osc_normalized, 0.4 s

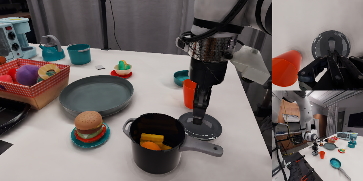R 397 106 43, -1 -1 -100, -1 100 -1, 12. Camera 387 499 339, 37 -78 -50, -91 -41 -2

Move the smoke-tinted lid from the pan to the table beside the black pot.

[-0.006, -0.001, -0.109, 0.000, 0.000, 0.000, 1.00]
